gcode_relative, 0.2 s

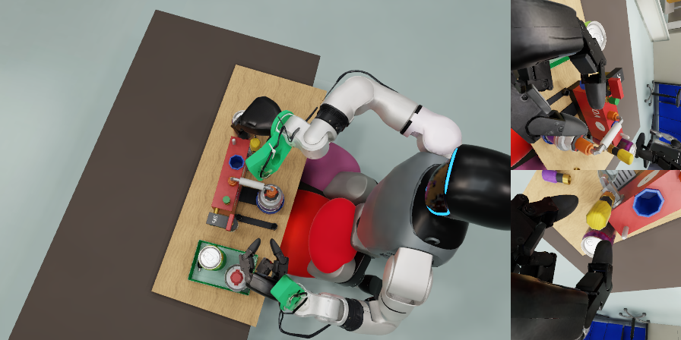R 372 -53 213, 1 0 -100, 100 3 1, 47, tips 1 57 135, -1 113 128, -42 41 60. L 267 163 214, 31 -95 -8, -95 -32 0, 20, tips 5 -71 129, 2 -100 124, -42 -41 59. Camera 259 236 1110, 9 -24 -97, -93 -36 0

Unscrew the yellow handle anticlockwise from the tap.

T1 G91 G1 X1.0 Y-0.2 Z-15.3 A0.0 B0.1 C-0.1 S40.6
T1 M100 (thumb) 0.2 0.9 -0.1
T2 G91 G1 X0.0 Y0.0 Z0.0 A0.0 B0.0 C0.0 S26.3
